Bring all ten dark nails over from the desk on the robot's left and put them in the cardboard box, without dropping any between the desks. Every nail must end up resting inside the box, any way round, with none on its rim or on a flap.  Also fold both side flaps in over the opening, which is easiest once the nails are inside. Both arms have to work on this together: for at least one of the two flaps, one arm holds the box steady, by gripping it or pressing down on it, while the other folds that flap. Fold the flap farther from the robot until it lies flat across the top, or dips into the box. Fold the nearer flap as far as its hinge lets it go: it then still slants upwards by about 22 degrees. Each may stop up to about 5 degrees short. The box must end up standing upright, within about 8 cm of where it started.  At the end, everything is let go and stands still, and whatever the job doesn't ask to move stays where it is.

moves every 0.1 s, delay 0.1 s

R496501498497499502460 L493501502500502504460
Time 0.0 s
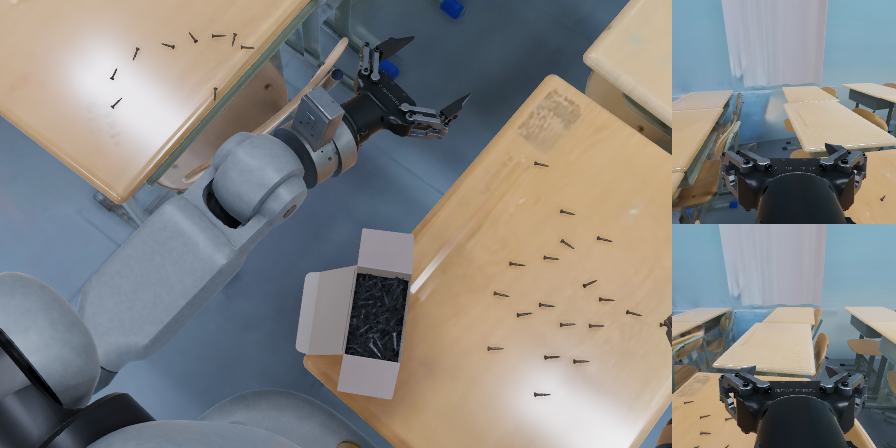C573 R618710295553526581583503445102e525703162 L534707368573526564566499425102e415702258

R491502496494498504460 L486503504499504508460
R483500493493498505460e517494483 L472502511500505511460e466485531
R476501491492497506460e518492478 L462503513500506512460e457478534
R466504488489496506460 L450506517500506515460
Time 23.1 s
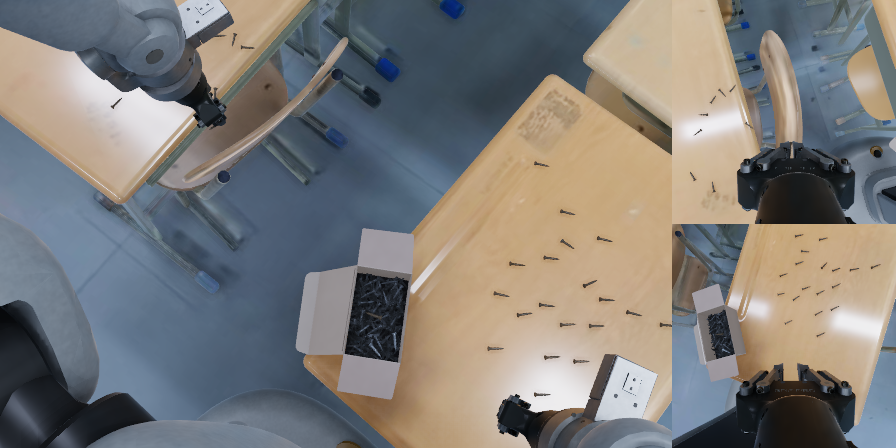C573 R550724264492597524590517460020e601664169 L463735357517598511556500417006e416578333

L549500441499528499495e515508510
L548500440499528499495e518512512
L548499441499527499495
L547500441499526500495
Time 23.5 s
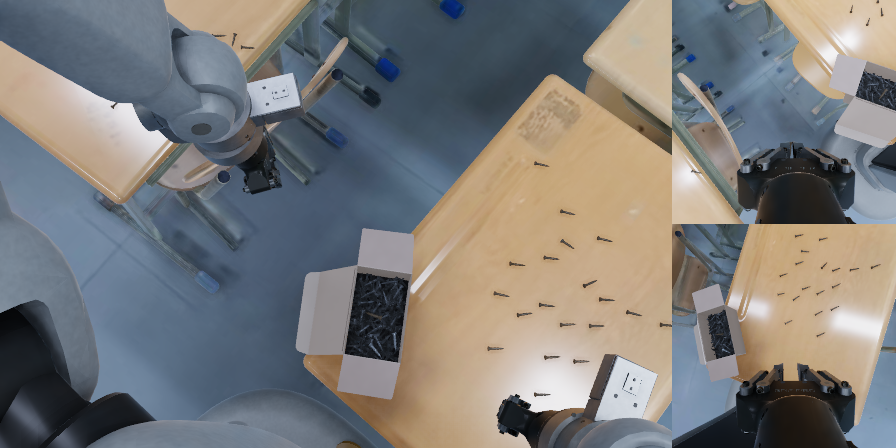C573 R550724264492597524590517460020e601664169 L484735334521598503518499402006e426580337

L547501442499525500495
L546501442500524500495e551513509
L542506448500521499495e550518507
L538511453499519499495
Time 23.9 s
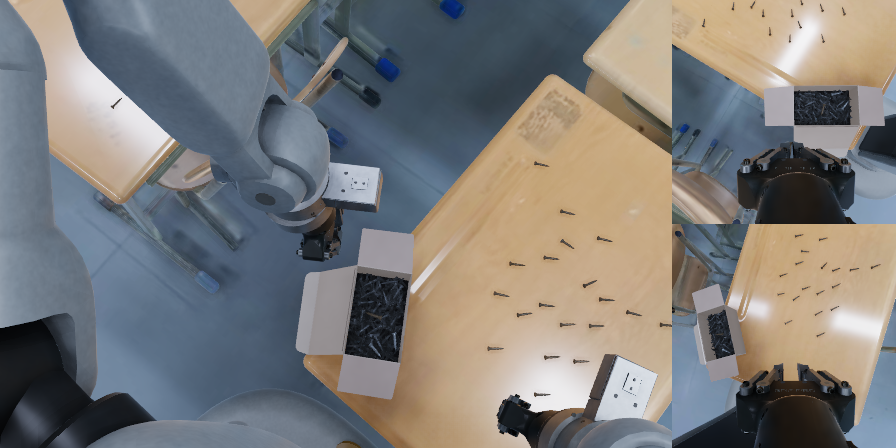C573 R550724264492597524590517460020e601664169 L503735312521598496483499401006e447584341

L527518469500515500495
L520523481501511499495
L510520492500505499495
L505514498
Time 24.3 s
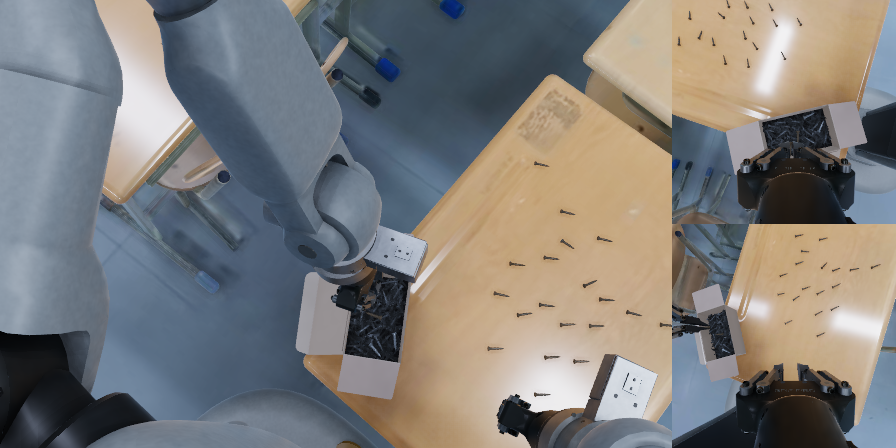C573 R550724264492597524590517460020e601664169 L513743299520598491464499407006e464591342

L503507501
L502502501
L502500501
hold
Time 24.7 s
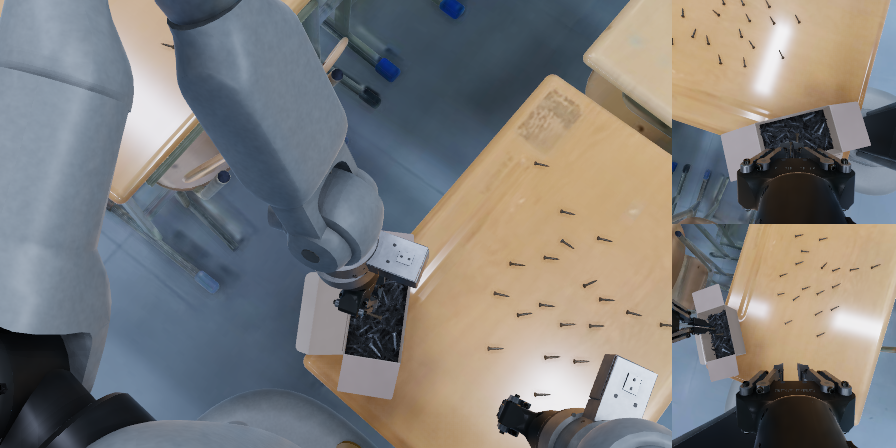C573 R550724264492597524590517460020e601664169 L513745299520597491464499407006e466594343

hold
hold
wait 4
L500499500500500500514
L500499500500500500509
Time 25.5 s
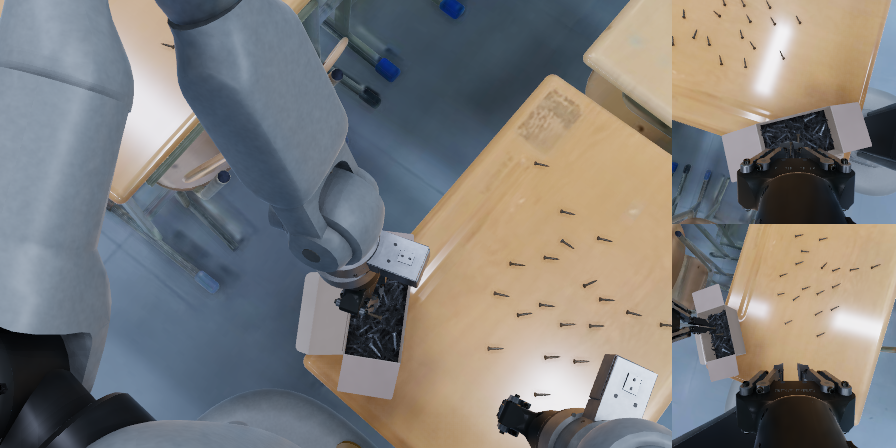C573 R550724264492597524590517460020e601664169 L514745299521597491464499407006e466594343

L499492501500500500506
L498485502
L486479510500496501500
L475477518500491501500
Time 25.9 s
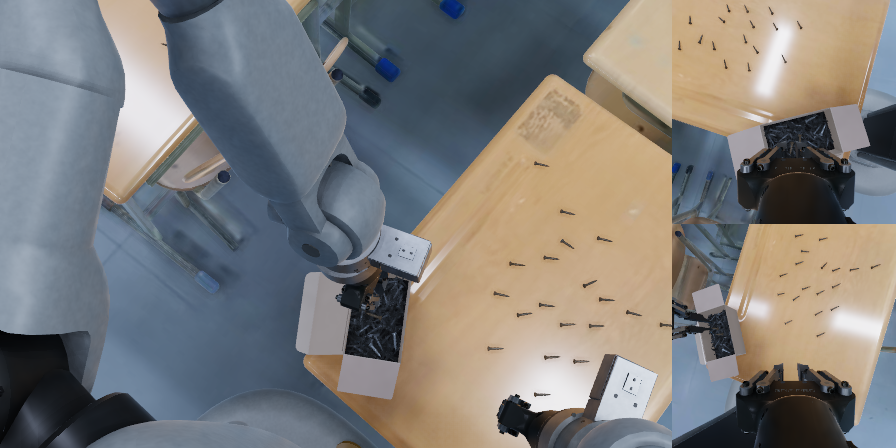C573 R550724264492597524590517460020e601664169 L513741301521597491465500406014e462591342

L461483530500486501500
L451489538499483502500
L446495542499479502500
L448499544500477501500
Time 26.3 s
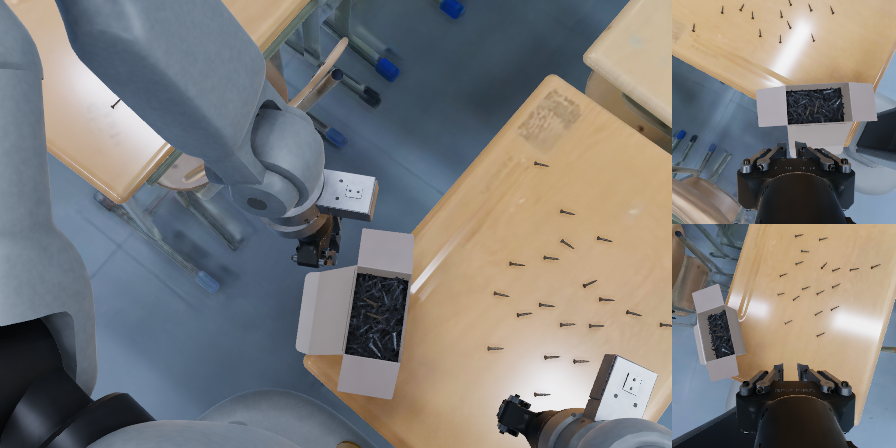C573 R550724264492597524590517460020e601664169 L497735315521598496486499401014e440584341

L448501542499475501500
L449501545499474501500e438501482
L449500547500472501500e445501479
L448501547500471501500
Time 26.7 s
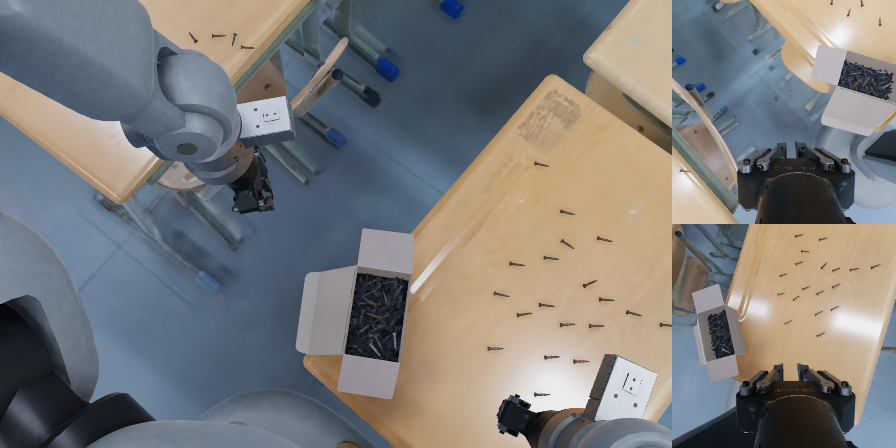C573 R550724264492597524590517460020e601664169 L476735332521598503522498403014e415582335

L448501546500472501500
L448500548500471501500
L447500548500471501500
L447500549501472501500e482500489
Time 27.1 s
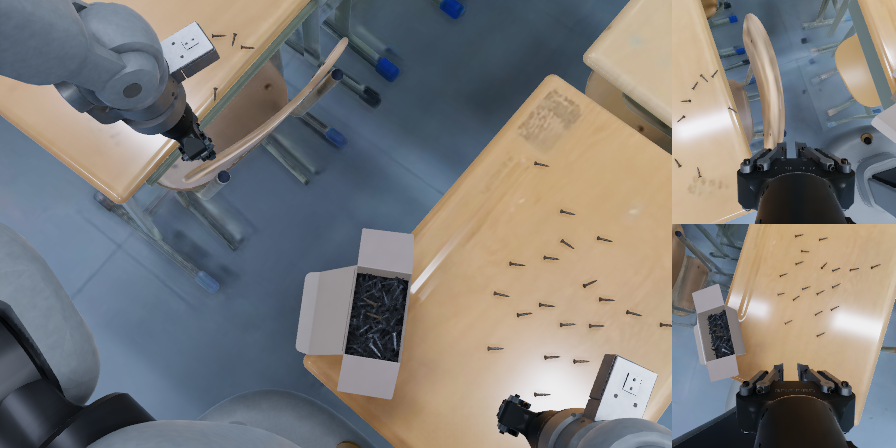C573 R550724264492597524590517460020e601664169 L455735350517598510560497420014e403580328

L447501549501474501500e483504491
L447501548500475501500
L446503549500477501500
L446505550500479501500
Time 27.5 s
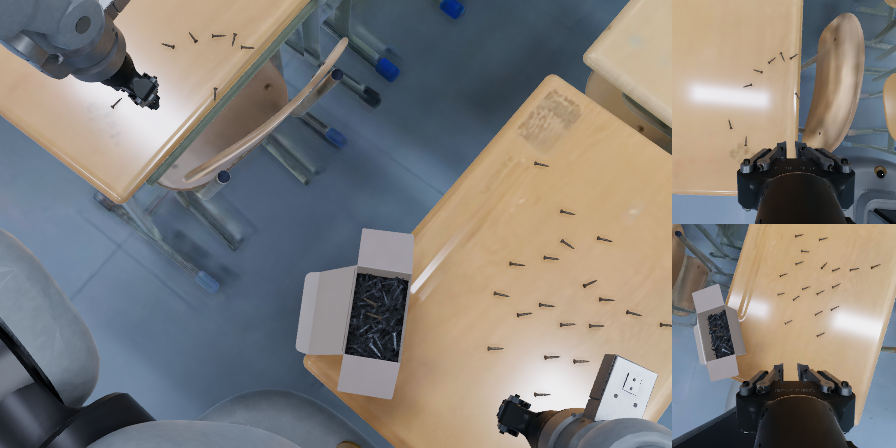C573 R550724264492597524590517460020e601664169 L431736371511598515587498451014e397583325

L453515543500481502500
L459523537501483502500
L474528522500490500500
L484528515500497500500
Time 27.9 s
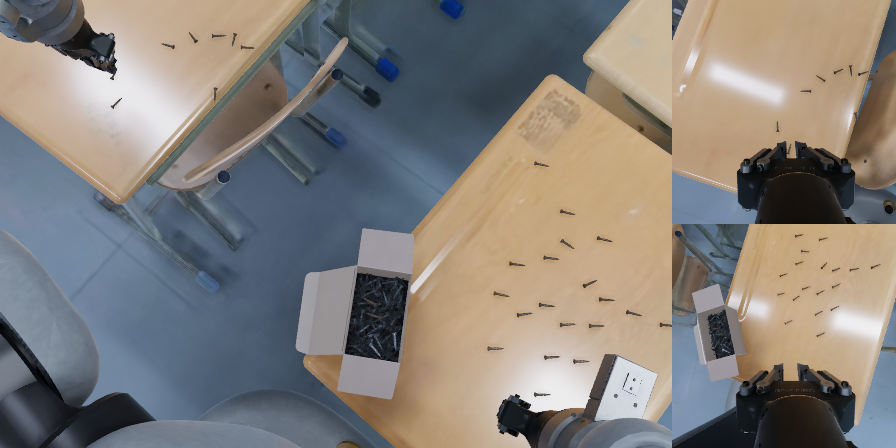C573 R550724264492597524590517460020e601664169 L416744385506598517596499472014e393593327

L494521507
L497513503e500511504
L499505501e504502504
hold
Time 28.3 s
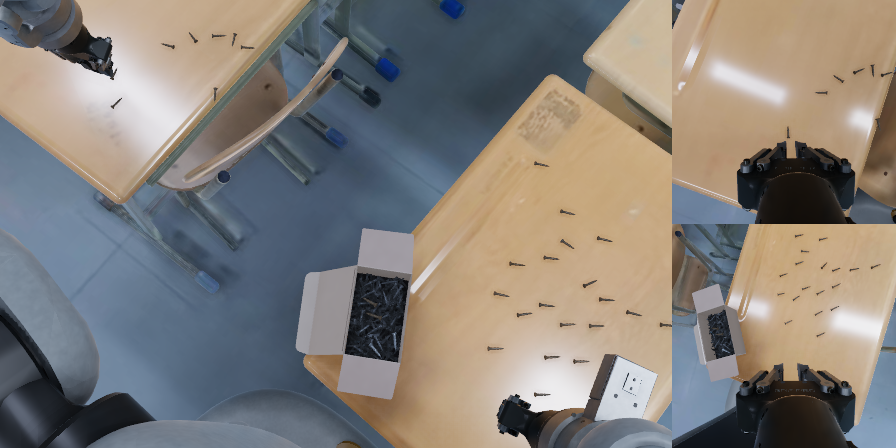C573 R550724264492597524590517460020e601664169 L414751387506598516596499472014e390601328

hold
hold
L501504504
L502509507
L500513506
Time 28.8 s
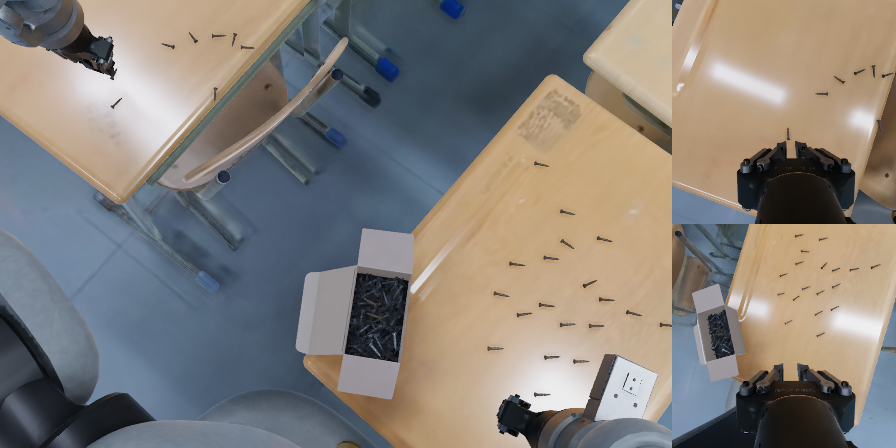C573 R550724264492597524590517460020e601664169 L415752388506598517596499472014e390603328

L500513505
L499510503e500510501
L499506501e505501504
L499503501
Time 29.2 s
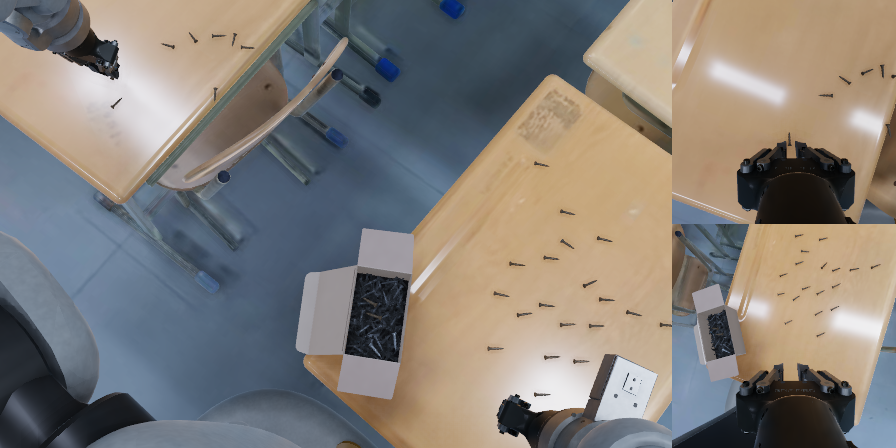C573 R550724264492597524590517460020e601664169 L415757389506598516596499472014e387610327

L500503500
L500503499500500500495
L499502499500500500495e508495506
L499501499500500501487e511492508
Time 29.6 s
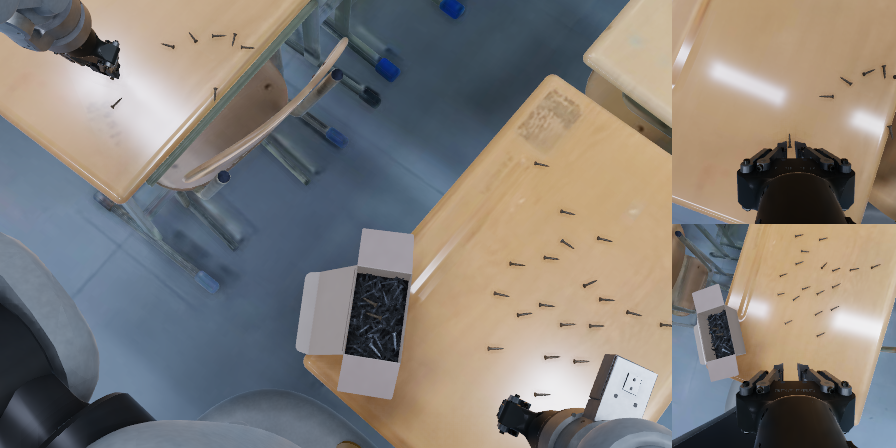C573 R550724264492597524590517460020e601664169 L415757390506598517596499472011e388610327

L498501499500500501490
L500500499
L501499498
L501499498e510492506
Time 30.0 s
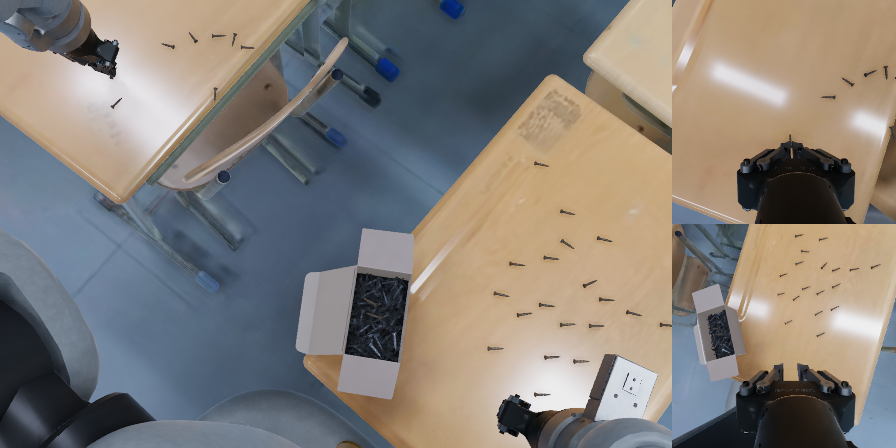C573 R550724264492597524590517460020e601664169 L414757390506598517596499472004e390608329

Le509492506
hold
L499501498
hold
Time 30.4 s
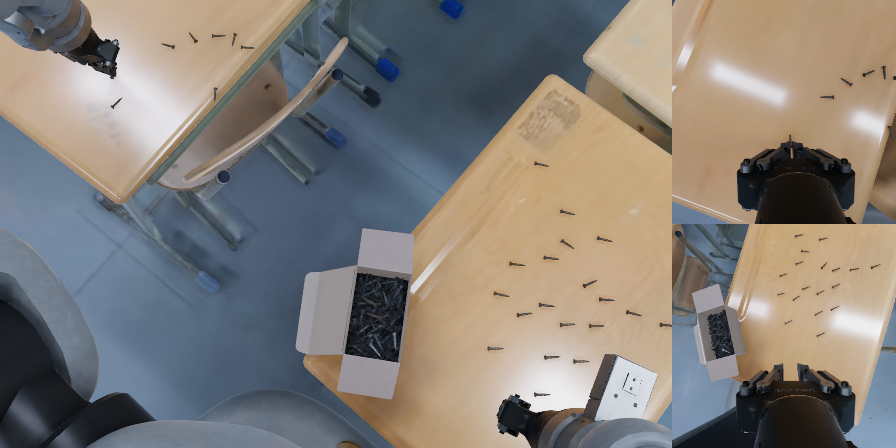C573 R550724264492597524590517460020e601664169 L415757390506598517596499472004e392607330

hold
hold
hold
hold
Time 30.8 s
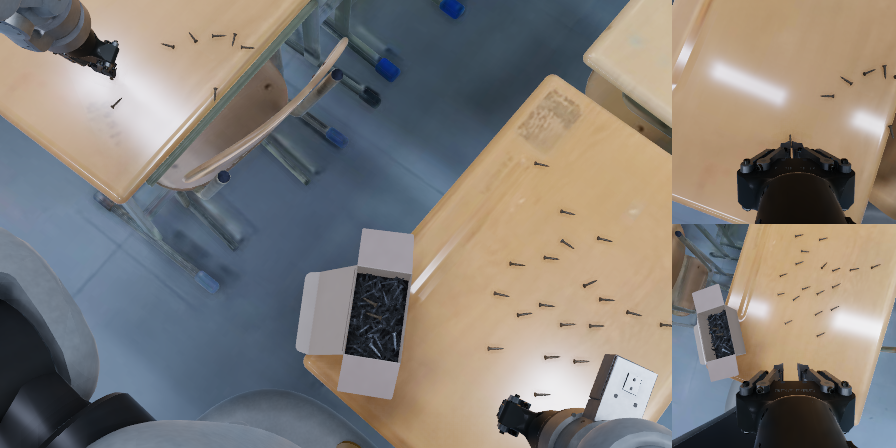C573 R550724264492597524590517460020e601664169 L414757389506598517596499472004e393606331

L500493500
L500485500
L504470498500502500496
L507460494500503500496
L520459480500508500496
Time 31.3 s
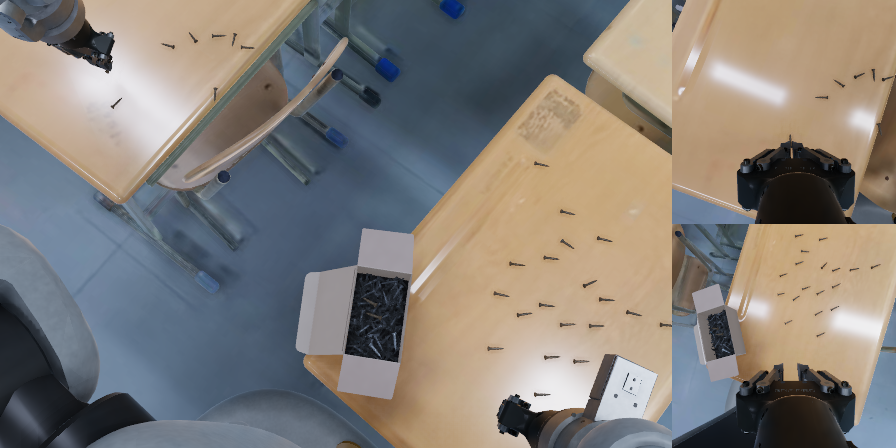C573 R550724264492597524590517460020e601664169 L415748389506598517596499471004e397597331

L532463465500513500496
L543478452499517499496
L547490448499519499496
L547498445498520499496
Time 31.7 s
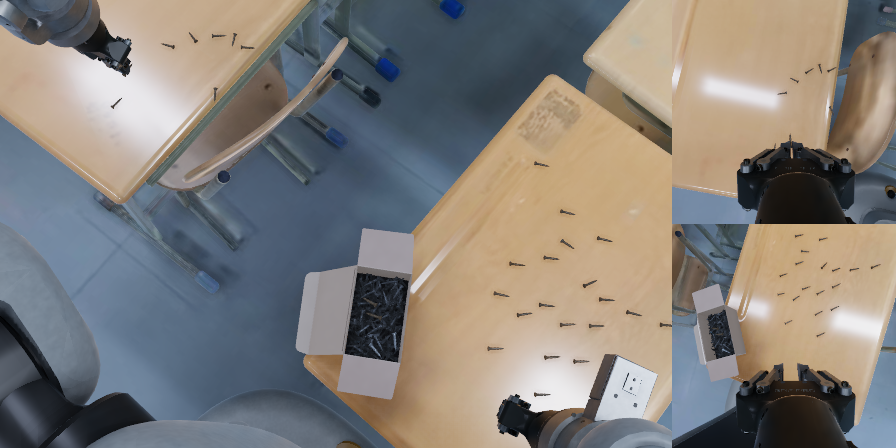C573 R550724264492597524590517460020e601664169 L428736376509598517588500453004e404580328

L549499448499522499496
L549500449500523499496e498500499
L549500448499524499496e496505501
L551499448499525498496
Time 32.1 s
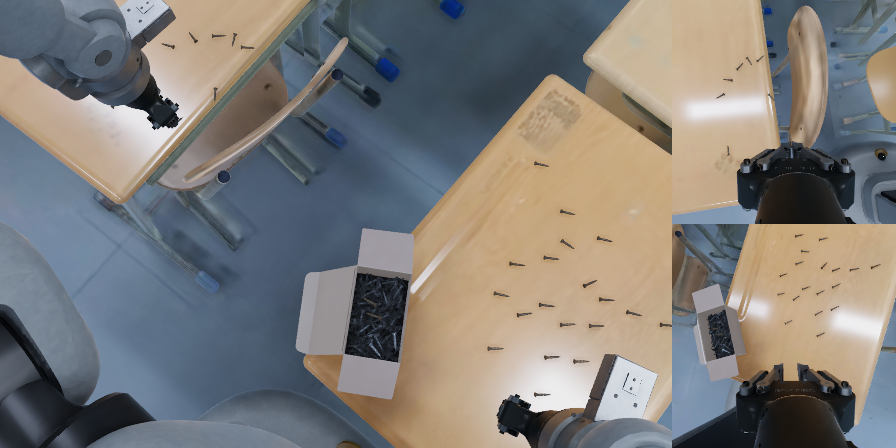C573 R550724264492597524590517460020e601664169 L447735357514598513568500427004e407577328

L549499450500525498496
L547500448499525499496
L548499449499526500496e508517514
L548499450500526499496e514519516
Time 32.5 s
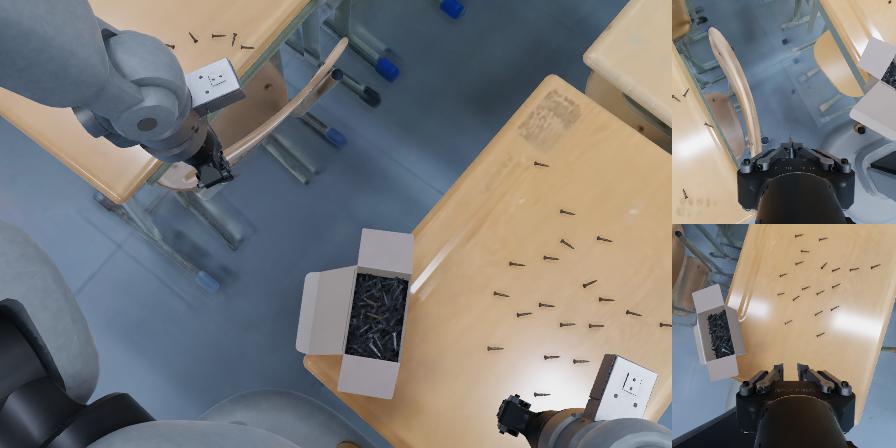C573 R550724264492597524590517460020e601664169 L470735334519598505532499405004e412581333

L548499450500525498496
L547499450500524499496
L547498450500523499496
L547500450500522500496
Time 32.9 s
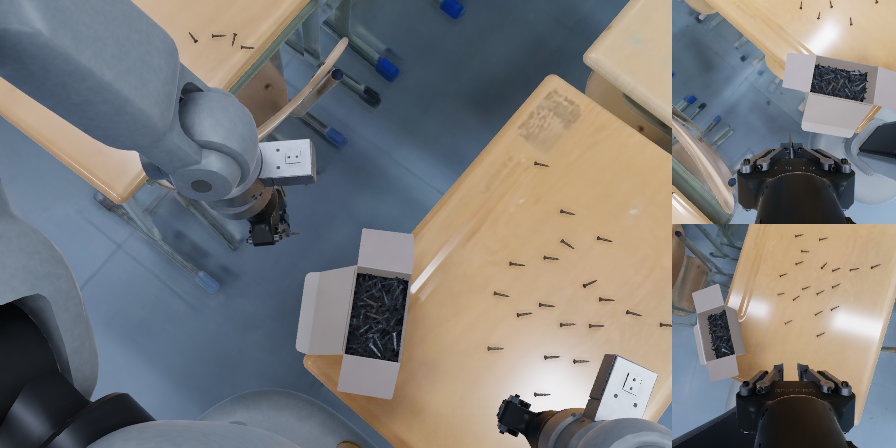C573 R550724264492597524590517460020e601664169 L487735317521598500502499400004e424586339

L546501451500521500496
L542506456500519499496
L537512462500517499496
L527519476500512499496
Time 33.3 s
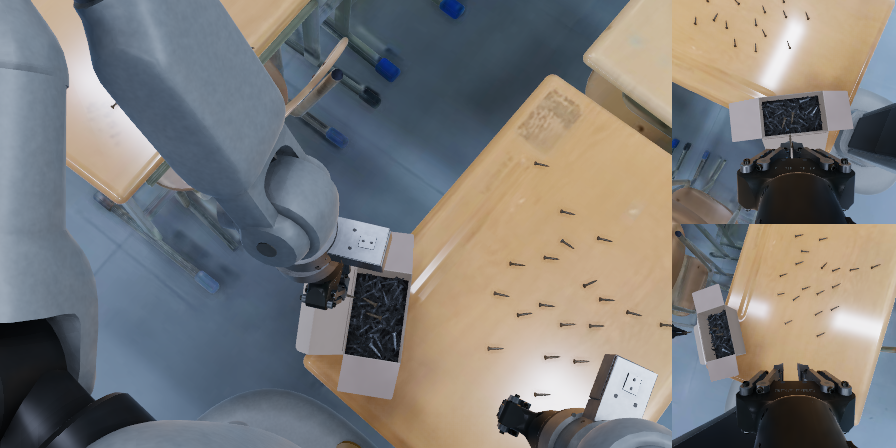C573 R550724264492597524590517460020e601664169 L506737296520598492470499405004e452591344

L520522486500508499496e542516497
L510518496501504500496e528511497
L505513501
L503507503
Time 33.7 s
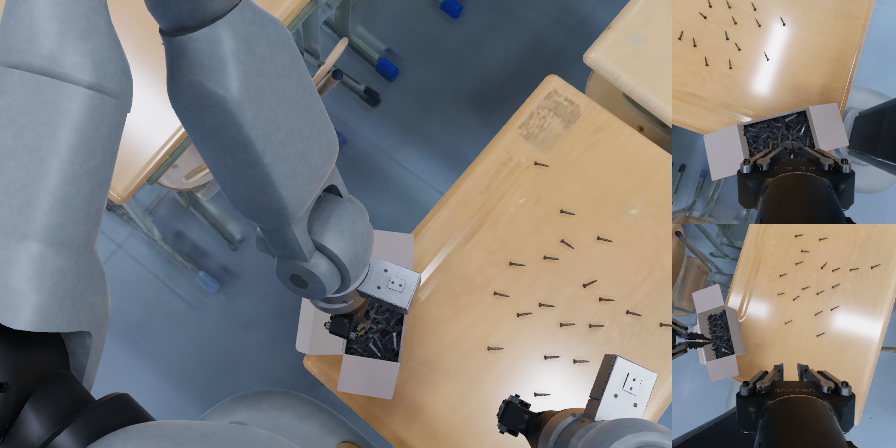C573 R550724264492597524590517460020e601664169 L511744292520598491463499407004e466596343

L503502502
L503499502
L503499502
L503500502
L503500502
L502500501
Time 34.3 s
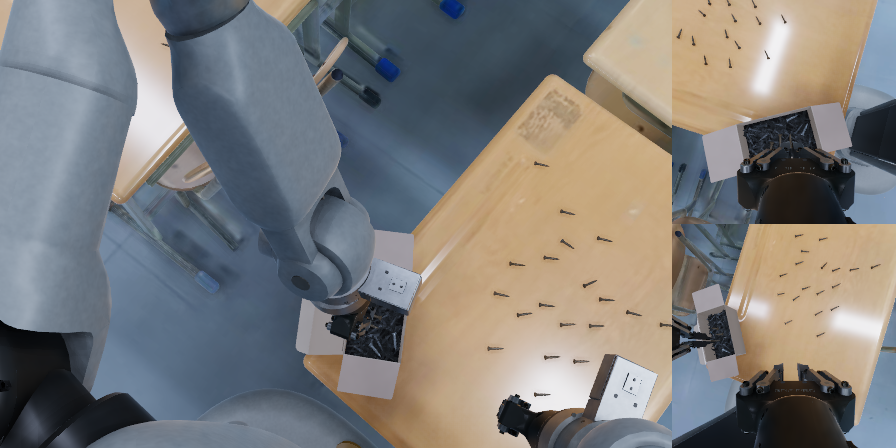C573 R550724264492597524590517460020e601664169 L511745292520598491464499407004e467597344

hold
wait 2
L500499500500500500514
L500499500500500500510
L499492502500500500507
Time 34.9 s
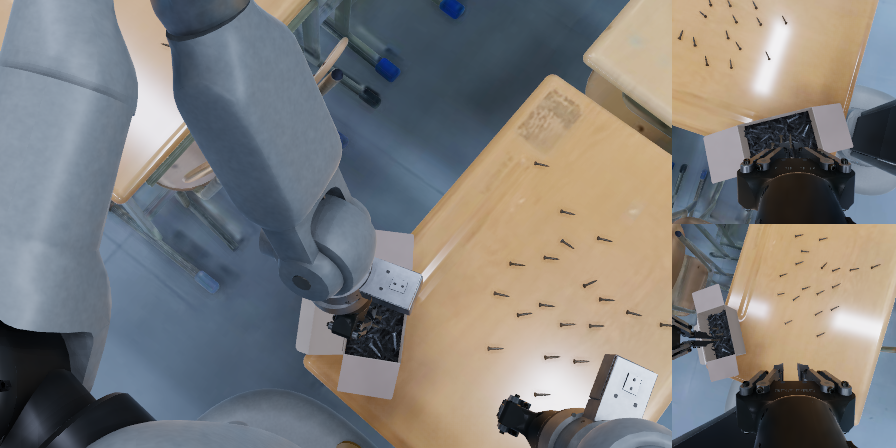C573 R550724264492597524590517460020e601664169 L511745292520598491463499407009e466597343

L498485503
L490479513
L481477523500499502500
L470483541501498503500e461467493
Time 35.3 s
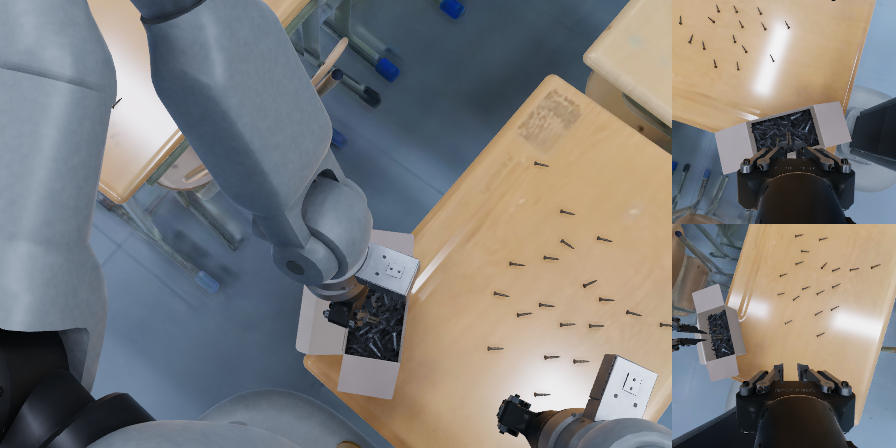C573 R550724264492597524590517460020e601664169 L508737298520598491464499407013e458589342

L463489551501499503500e458470492
L460496558502498504500
L462499560502497504500
L462500561502497504500
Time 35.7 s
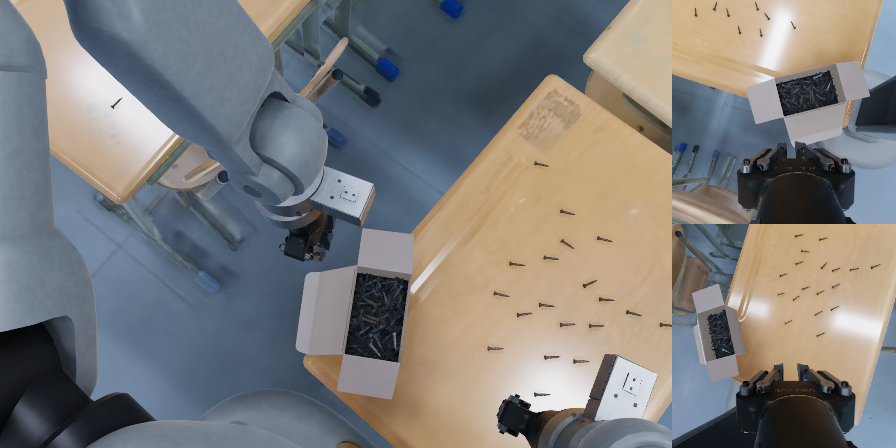C573 R550724264492597524590517460020e601664169 L494735316515599492464498407013e444580340

L462500562503497504500
L461501562503497504500
L461501561502498504500e477501497
L461500562502498505500e478504499
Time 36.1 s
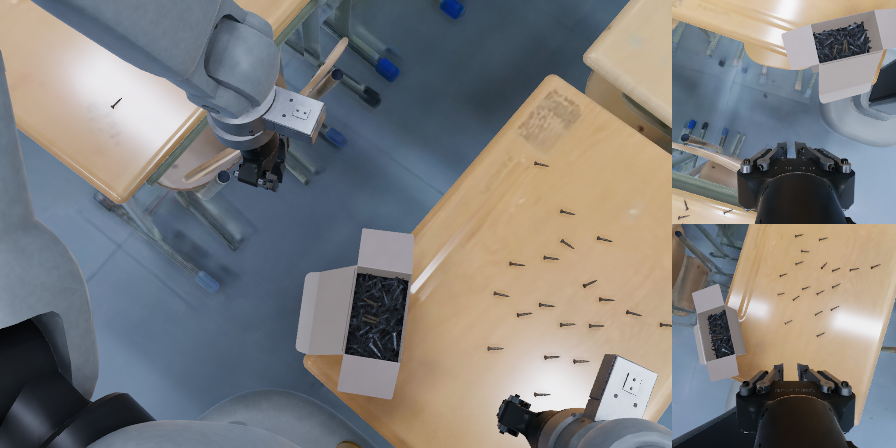C573 R550724264492597524590517460020e601664169 L478735339510599495466499406013e436577337

L462500563503497505500
L462499563503497504500
L460500562503497504500
L459500562503498504500
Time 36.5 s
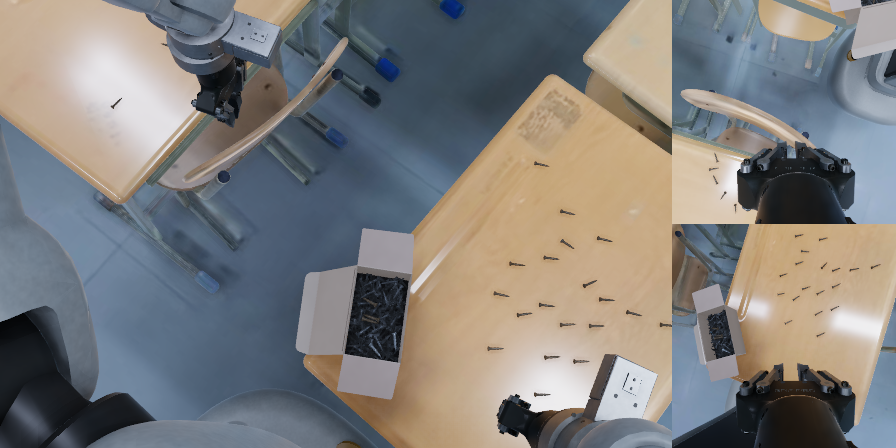C573 R550724264492597524590517460020e601664169 L463735363503600497468499405013e430579338

L459500561502498505500e489517506
L459503562502498505500e488523509
L462506563503497503500
L466514555503498502500
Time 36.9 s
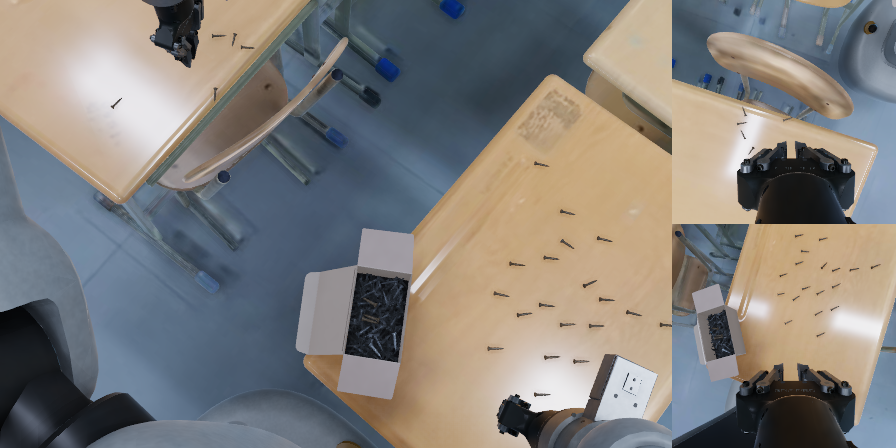C573 R550724264492597524590517460020e601664169 L446736386497600499469498405013e428586341

L469522547502499503500
L479527530
L488528520
L495521509
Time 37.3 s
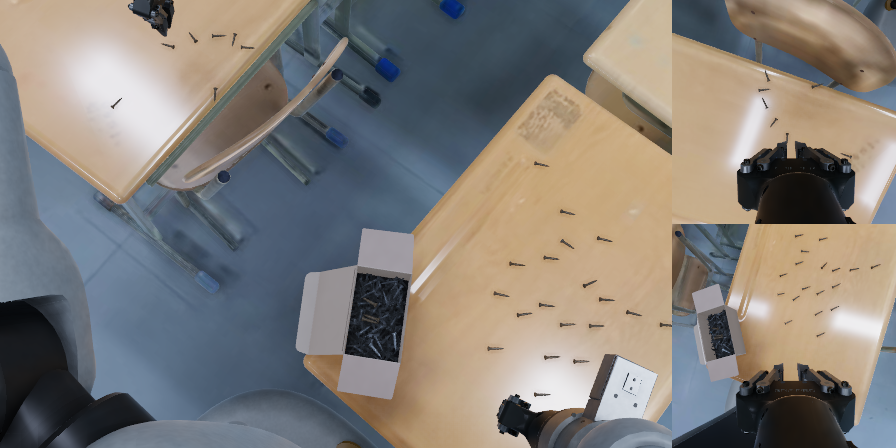C573 R550724264492597524590517460020e601664169 L436746401494600501470499405013e430598345

L497513504
L500506502e496506501
L500502500e495502500
hold
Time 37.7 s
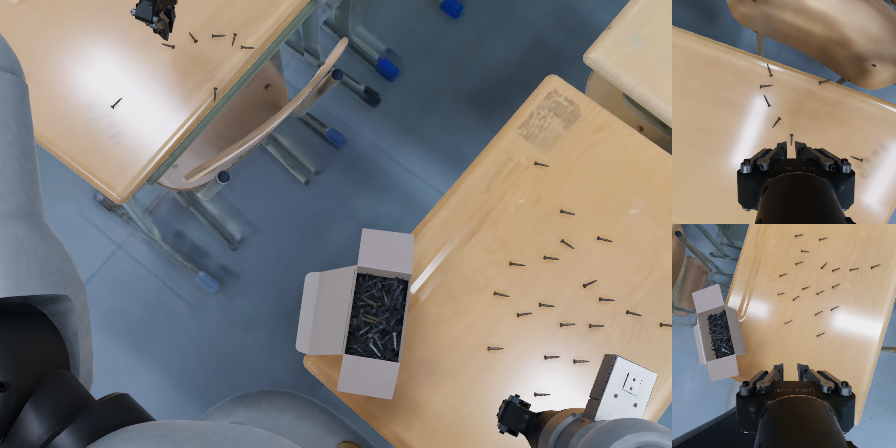C573 R550724264492597524590517460020e601664169 L436751403494600501470500405013e431604347

hold
hold
L500505499
L502510498
L502513497
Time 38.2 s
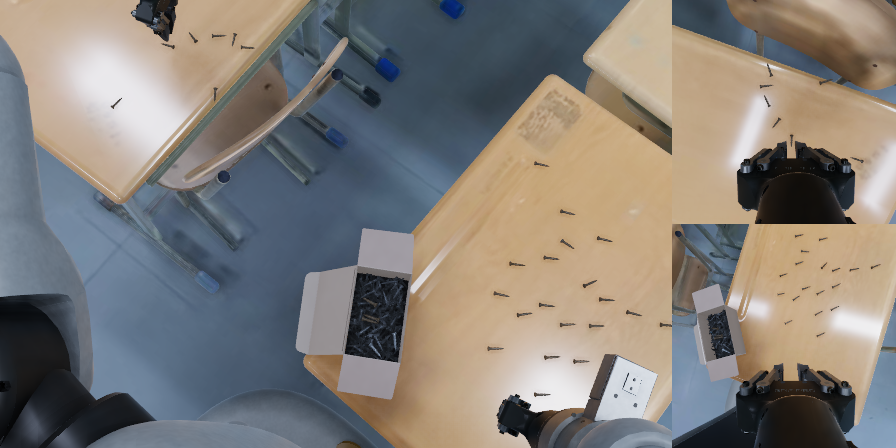C573 R550724264492597524590517460020e601664169 L436752403494600501471499404013e431605347

L502513499
L501510500
L501506501
L502503501
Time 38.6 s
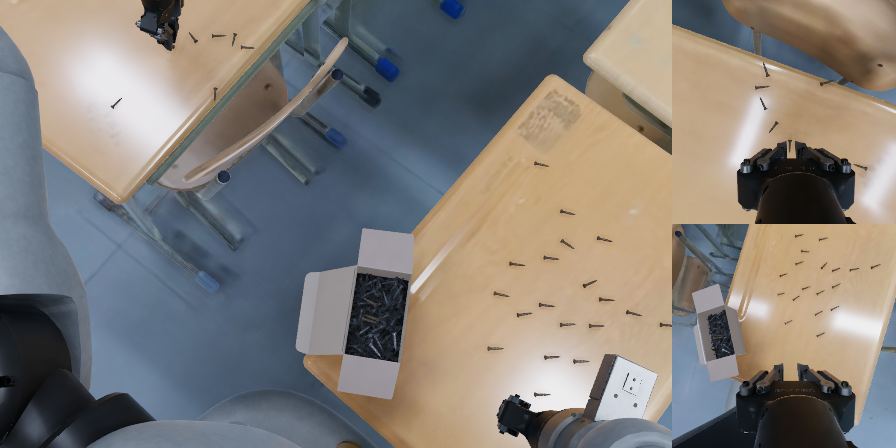C573 R550724264492597524590517460020e601664169 L436757402494600501471499404013e432608348

L501502500
L501502500501500500495
L501502500500500500495
L501502498499500500488
